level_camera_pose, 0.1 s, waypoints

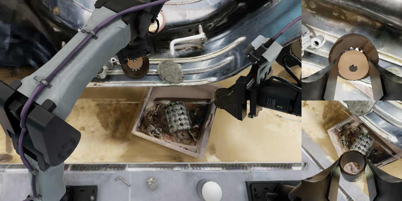R 187 410 144, -64 61 47, 70 22 68, 41. L -52 491 308, -18 89 41, 93 1 38, 52. Camera 552, 1 95 31, 100 -1 0
R547602286436561547570522568041 L487623327482589541593501538052

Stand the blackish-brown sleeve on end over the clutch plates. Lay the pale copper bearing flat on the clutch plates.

R547603286436561547571523567000 L487624327482590540593502537011
